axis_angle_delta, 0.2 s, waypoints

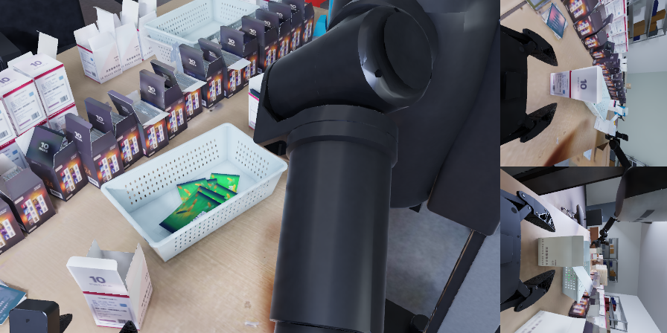R 200 -226 71, 16 98 -14, 99 -16 -1, 92. L 284 394 88, 43 -77 -47, -87 -48 0, 92. Camera -147 578 770, 44 -60 -67, -81 -59 0

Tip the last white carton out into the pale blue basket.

right position: 1.4 -2.9 0.1; rotation: -0.79 0.24 -0.57 0.3
left position: 0.0 0.0 0.0; rotation: -0.03 -1.00 -0.02 0.1
